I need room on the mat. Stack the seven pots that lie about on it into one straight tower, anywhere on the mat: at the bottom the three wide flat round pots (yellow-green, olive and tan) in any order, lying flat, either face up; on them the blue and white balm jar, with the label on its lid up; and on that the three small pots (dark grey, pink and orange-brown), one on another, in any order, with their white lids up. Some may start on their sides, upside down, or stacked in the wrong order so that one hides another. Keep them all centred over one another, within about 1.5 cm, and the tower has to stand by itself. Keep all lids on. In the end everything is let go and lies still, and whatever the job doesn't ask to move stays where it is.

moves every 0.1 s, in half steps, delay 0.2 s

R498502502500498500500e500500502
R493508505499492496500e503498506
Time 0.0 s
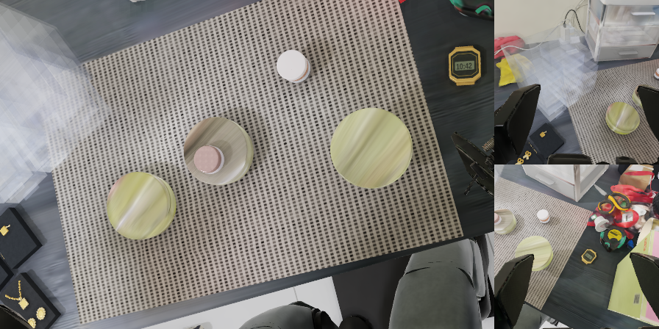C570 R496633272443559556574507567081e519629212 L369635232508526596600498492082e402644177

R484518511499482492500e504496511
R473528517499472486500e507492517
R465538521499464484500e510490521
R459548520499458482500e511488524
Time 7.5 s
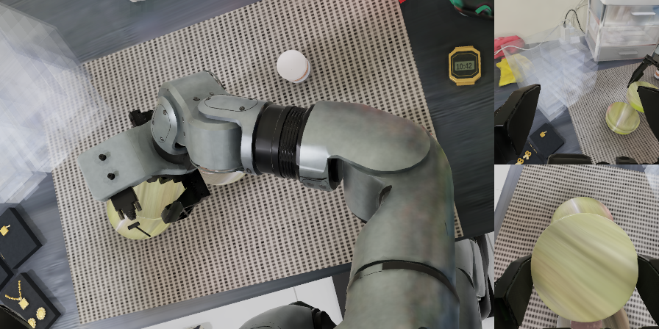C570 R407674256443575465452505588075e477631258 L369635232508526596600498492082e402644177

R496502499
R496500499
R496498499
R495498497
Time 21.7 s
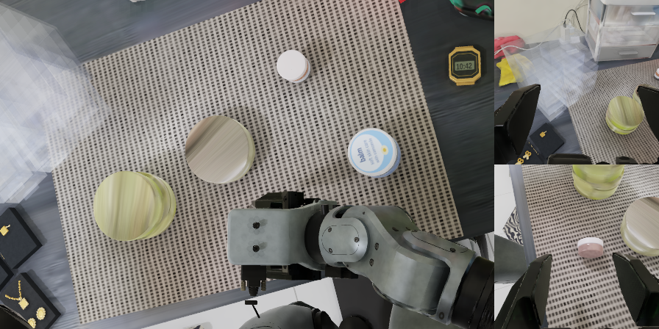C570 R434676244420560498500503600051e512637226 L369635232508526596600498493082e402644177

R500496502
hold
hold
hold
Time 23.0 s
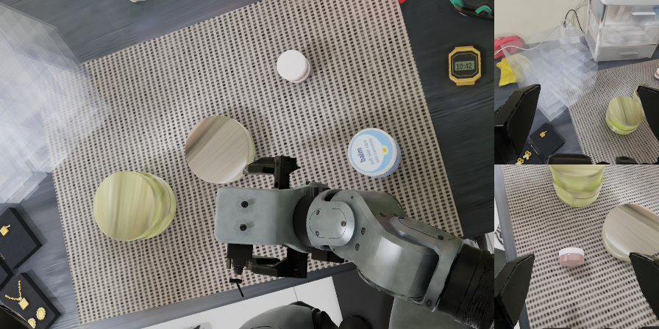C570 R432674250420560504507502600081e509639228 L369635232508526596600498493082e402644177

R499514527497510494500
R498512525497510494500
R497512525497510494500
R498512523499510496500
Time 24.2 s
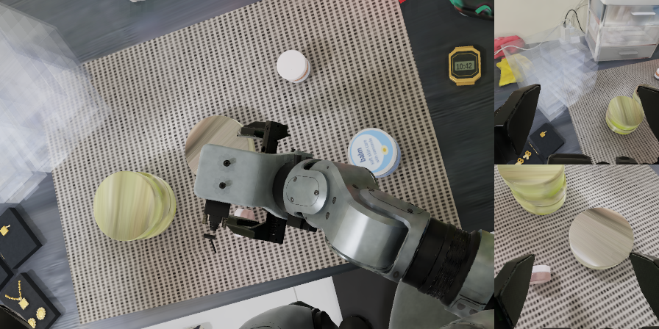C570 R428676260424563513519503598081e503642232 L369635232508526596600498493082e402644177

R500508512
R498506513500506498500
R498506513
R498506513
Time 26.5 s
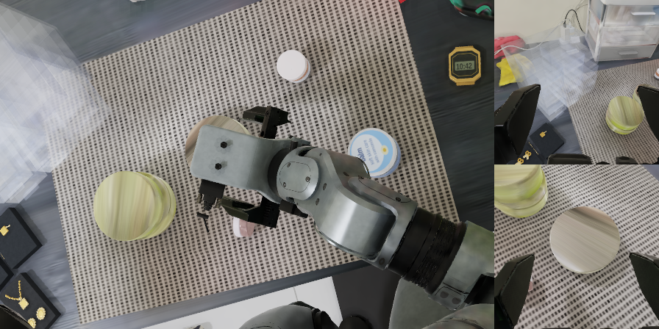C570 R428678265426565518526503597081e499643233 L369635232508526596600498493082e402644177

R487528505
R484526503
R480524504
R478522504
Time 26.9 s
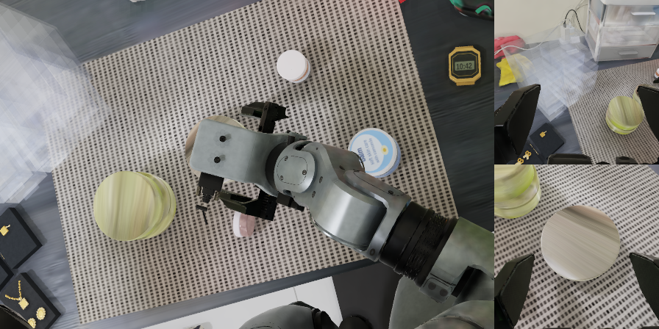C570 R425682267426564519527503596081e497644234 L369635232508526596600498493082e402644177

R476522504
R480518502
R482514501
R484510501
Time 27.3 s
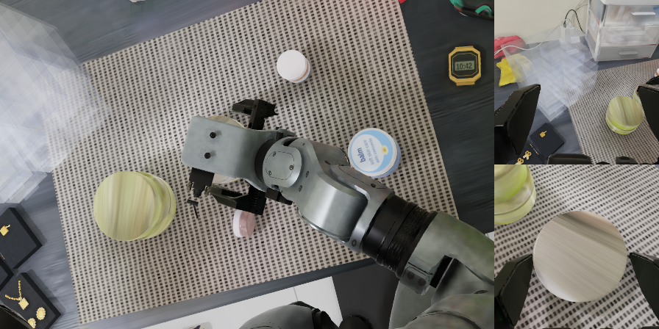C570 R422685268426564519527503596081e493645235 L369635232508526596600498493082e402644177

R486508501
R492506499500498498484
R495504497500498498484
R497502496500498498491
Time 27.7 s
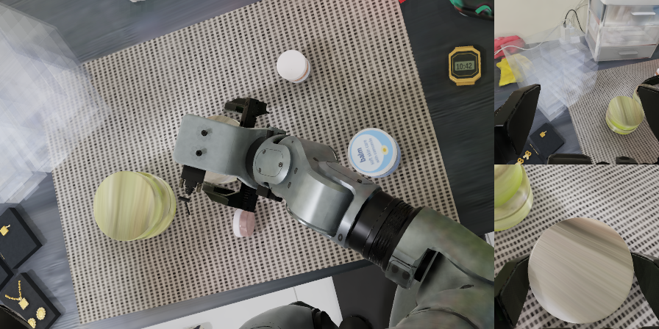C570 R419687269426565519527503596078e491645236 L369635232508526596600498493082e402644177

R497502496500498498492
R499502496500498498492
R499502496500498500492
R499488494500496500490
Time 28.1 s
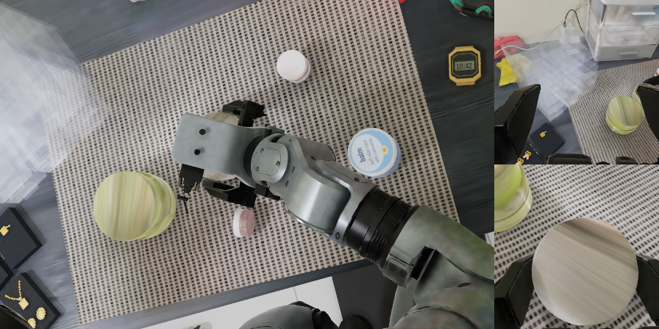C570 R419687269426565519527503596073e490645236 L369635232508526596600498493082e402644177

R497474494500494500490
R490444488500482500490
R480420481501468504490
R472410469501460504490
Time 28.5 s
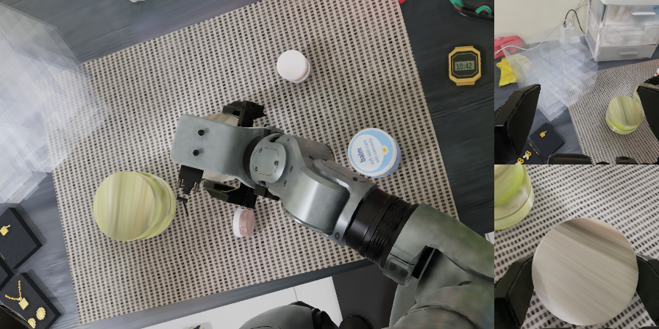C570 R419685269427566517524502597073e490644238 L369635232508526596600498493082e402644177

R466412458498458502490
R465424454496462503490
R470438457496466501490
R484464470498480500490
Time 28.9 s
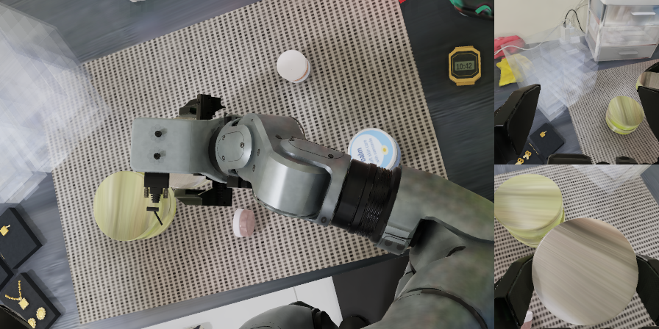C570 R414671264424565501502501600073e489641246 L369635232508526596600498493082e402644177

R493480483498490502490
R497490493
R495490497
R496490499
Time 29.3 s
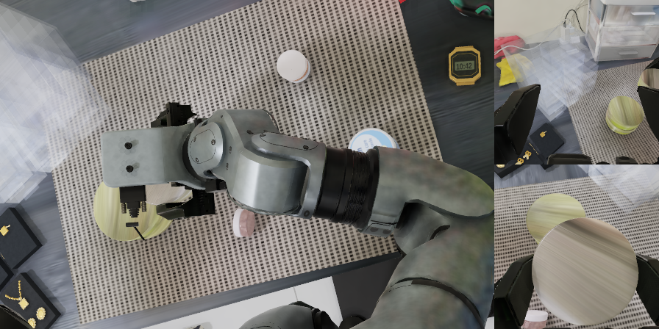C570 R412666260425566492491503600073e487639250 L369635232508526596600498493082e402644177

R498490498
R496490501
R498492500
R499496504
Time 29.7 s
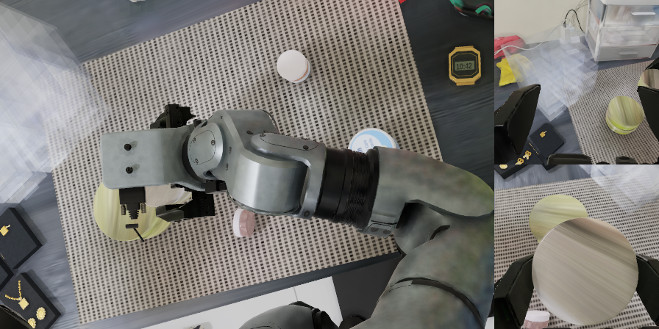C570 R411665260425566491490503599073e487639250 L369635232508526596600498493082e402644177

hold
hold
hold
hold
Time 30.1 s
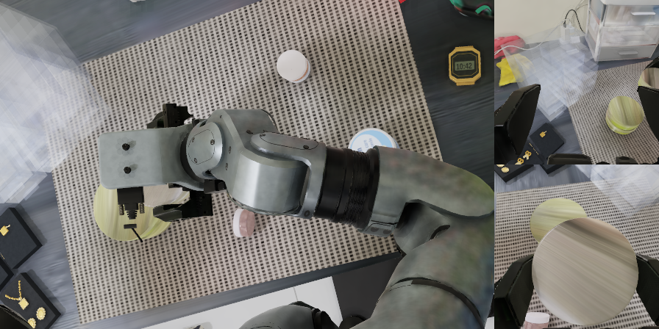C570 R411664260424565491490503599073e486638250 L369635232508526596600498493082e402644177

R488506488500490500490e491496506
R467516463500474500490e477490517
R463526454499468496490e471488520
R479526465497478496490e481494510
R497518484497492496490
R503510495
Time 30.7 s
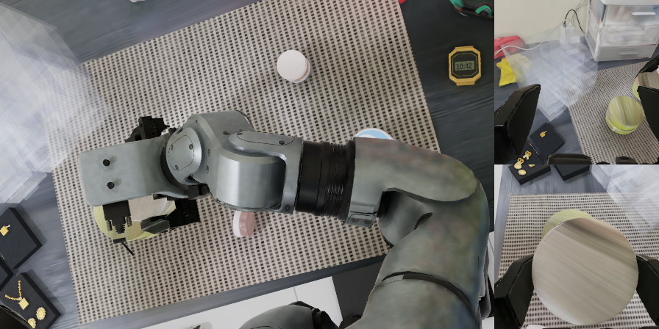C570 R406665255426564481477501597073e483637252 L369635232508526596600498493082e402644177

R504510499
R504510499
R504510499
R502508500
R502504502
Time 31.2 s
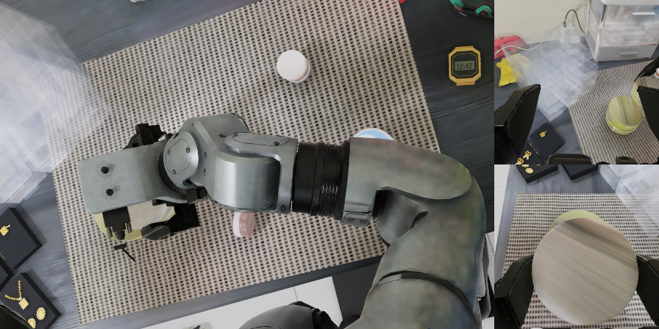C570 R406666254426564479474502597073e483637253 L369635232508526596600498493082e402644177

hold
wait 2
R489502498
R479502494
R470502493
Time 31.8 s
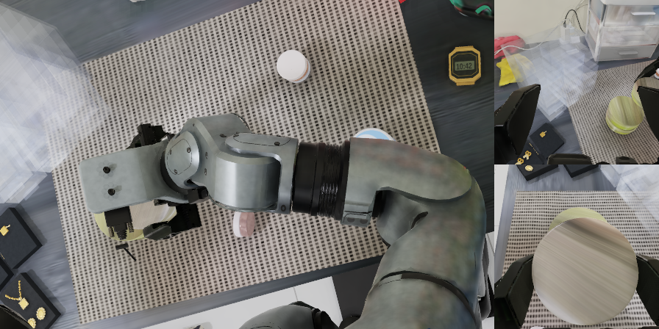C570 R406667253427565479475503597073e482637252 L369635232508526596600498493082e402644177

R471502495
R471504497
R471506495
R471506495
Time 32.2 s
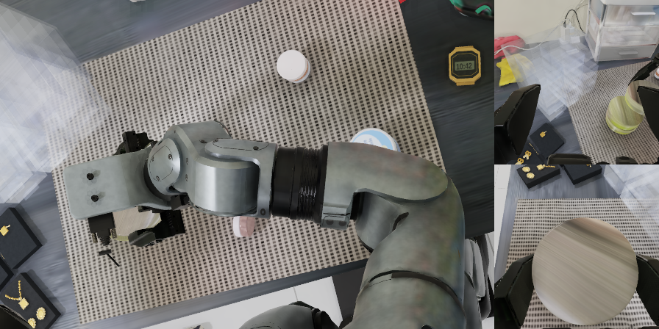C570 R401667252427564478474504597073e478637252 L369635232508526596600498493082e402644177

R471508495
R475512498
R482516499
R488514500
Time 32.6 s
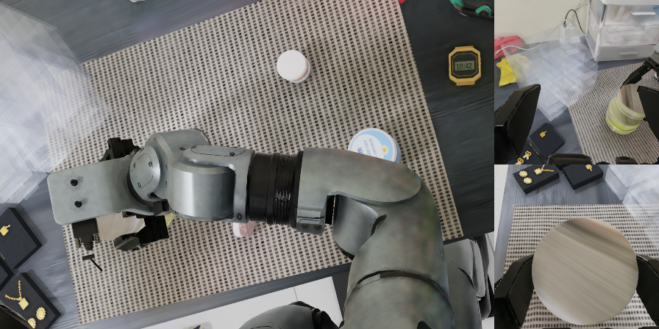C570 R396669250427565478475504597073e474637251 L369635232508526596600498493082e402644177

R492512499
R494508499
R495506497
R495502497502498502514
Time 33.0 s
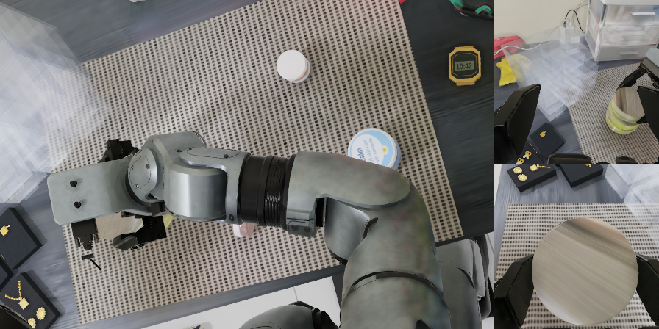C570 R395672251427565479475504597073e472638250 L369635232508526596600498493082e402644177

R495498497502498502509
R495498497502498502507
R498498498
R498498498
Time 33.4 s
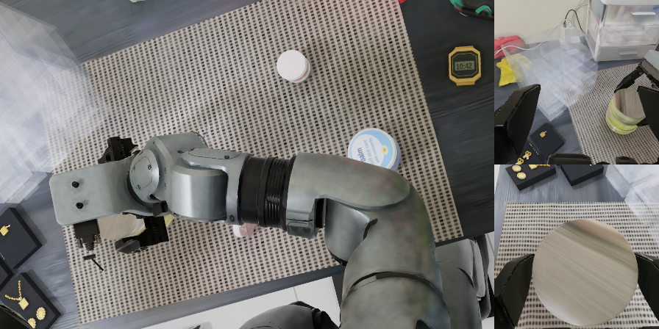C570 R395673250427565479475503597080e472638250 L369635232508526596600498493082e402644177

R498498498
R500488500
R504480501
R515464503
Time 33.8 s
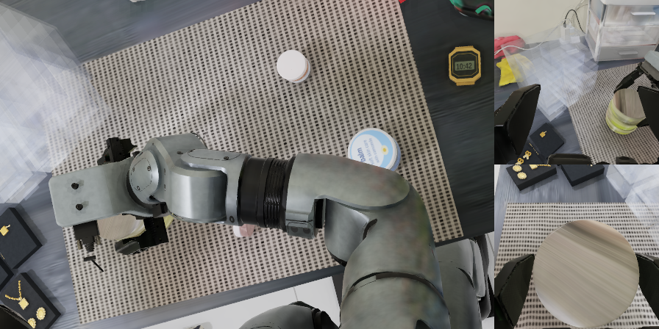C570 R394673250427565479474503597081e472638250 L369635232508526596600498493082e402644177

R523452506
R529450505
R529452503
R516466501
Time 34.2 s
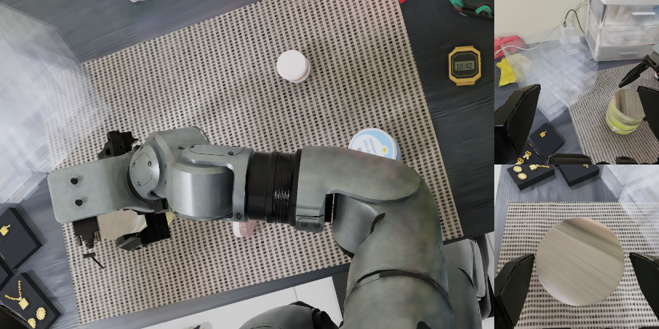C570 R398668252428566480475502597081e474637252 L369635232508526596600498493082e402644177

R506480499
R502490498
R500492498
R500492500
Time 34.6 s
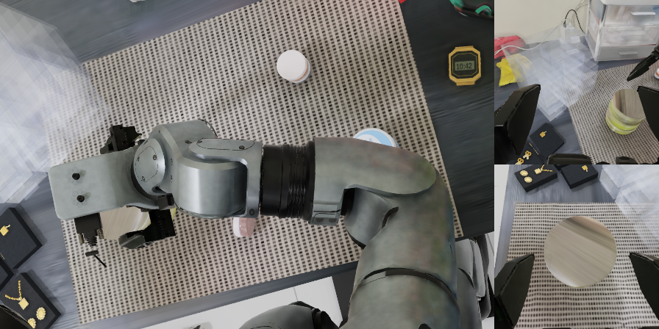C570 R400664252427566480475502597081e477636253 L369635232508526596600498493082e402644177

R500494500
R500494498
hold
hold
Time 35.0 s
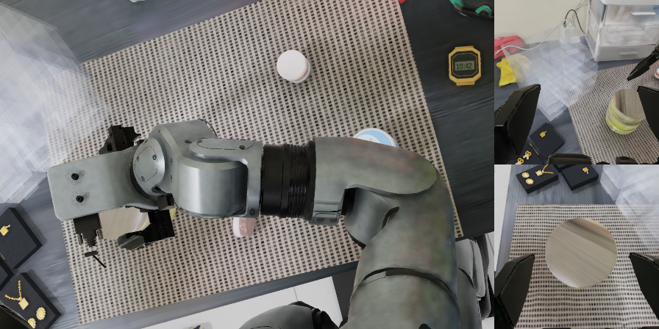C570 R400663252427565479475502597081e477636253 L369635232508526596600498493082e402644177

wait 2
R503502506498502500500e506502499
R513504516493508503500e519508492
R530508529485514509500e538514485
R549514546480520514500e558520475
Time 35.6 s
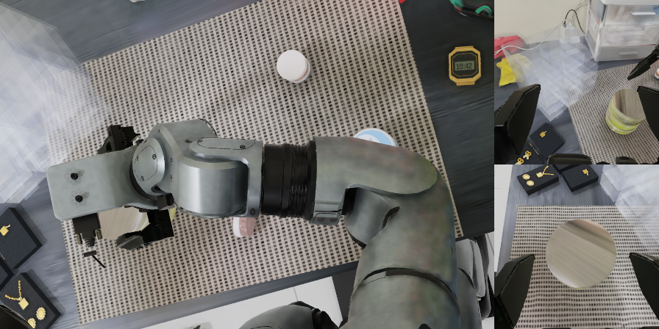C570 R401663252427565479475503597081e478636253 L369635232508526596600498493082e402644177

R567516557481524520500e575520464
R589520563485526519500e585516454
R616526568491530516500e591508444
R639526560498528511500e594498438
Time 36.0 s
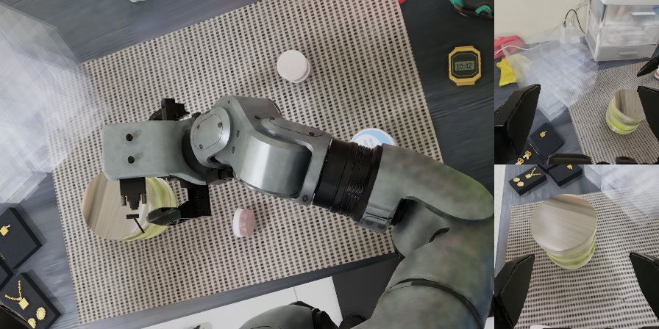C570 R411666260419556482487513598081e489639248 L369635232508526596600498493082e402644177

R657524546505524505500e593484432
R662518531512516498500e587472433
R661512513517508491500e578462437
R652504498518502487500e567456443
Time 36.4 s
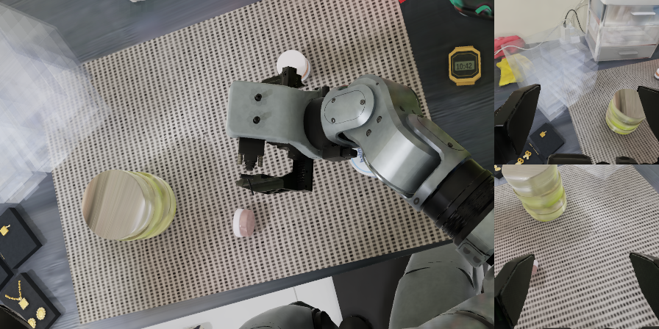C570 R437672268415552494503516599081e505638236 L369635232508526596600498493082e402644177

R636500489517496483500e556452451
R615496485513492483500e544456461
R588496484509492484500e531464472
R559498487506496489500e519476482
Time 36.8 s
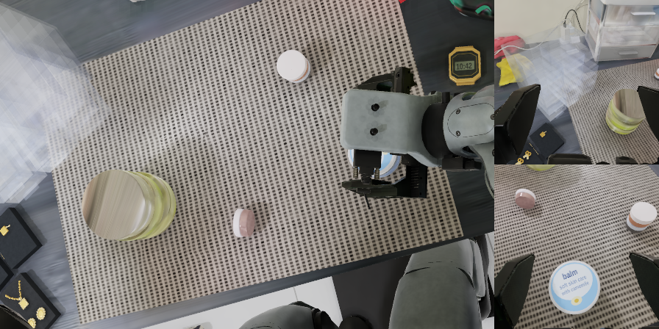C570 R462672267419559499504506600081e517631226 L369635232508526596600498493082e402644177

R533502494503498493500e510486490
R518504497
R514506497
R514508499497504494500
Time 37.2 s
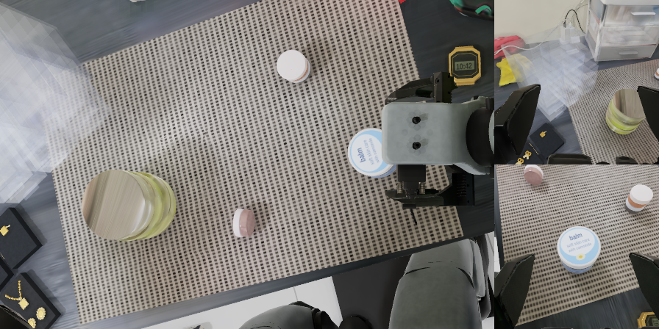C570 R470671266422563499500501600081e521627223 L369635232508526596600498493082e402644177

R514508499497504494500
R514508497497504496500
R509506496
R506504499
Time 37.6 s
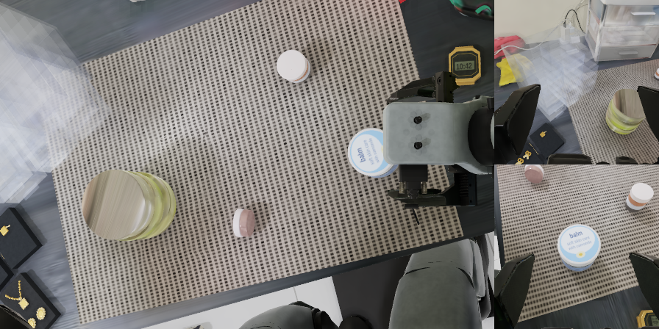C570 R471671265423563499500502600081e521627223 L369635232508526596600498493082e402644177

R504504499
hold
hold
hold
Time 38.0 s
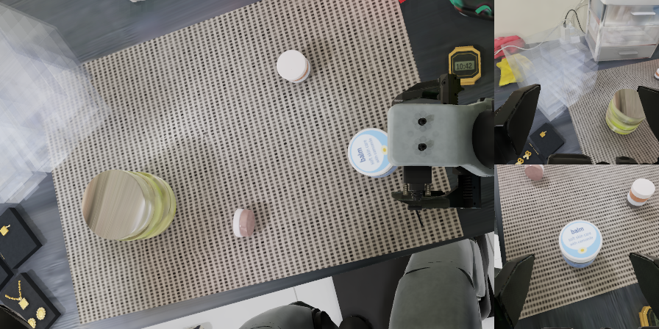C570 R472672265423564499501502600081e521627223 L369635232508526596600498493082e402644177

hold
R492508499499500504488
R482516499499500508488
R475522498498498511493
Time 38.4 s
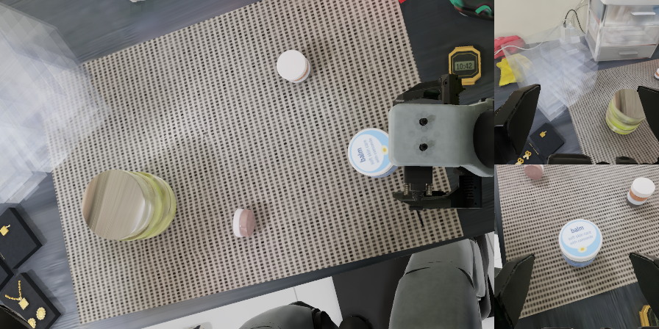C570 R472672265423564500501502600078e521627223 L369635232508526596600498493082e402644177

R477526496500498510500
R479526496500498510500
R479528496500498510500
R477528496500498510500
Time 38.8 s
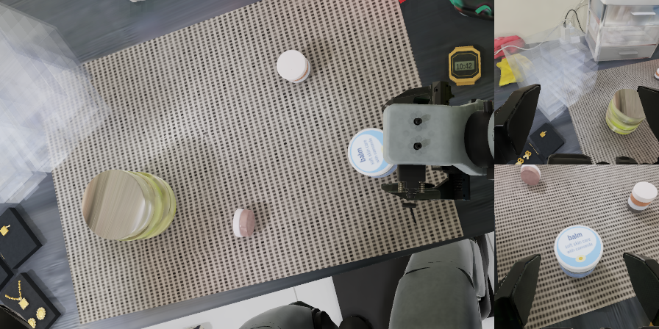C570 R468675266419559500501502600070e518631224 L369635232508526596600498493082e402644177

R477528496498498511500
R481526495498498509500
R483524495498498509500
R484520493499498506500
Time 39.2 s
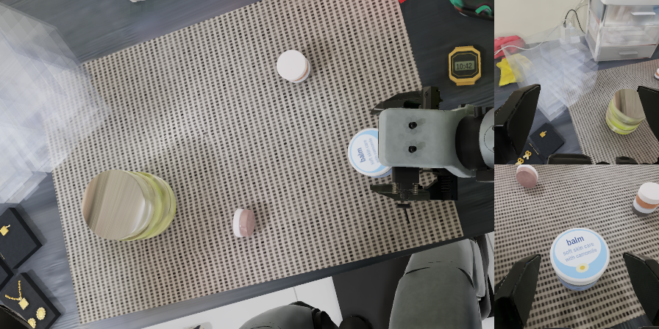C570 R465680266416554500502502600070e514635225 L369635232508526596600498493082e402644177

R484516493499498506500
R489508494499496504467
R493504495498496502467
R493500495498498502480
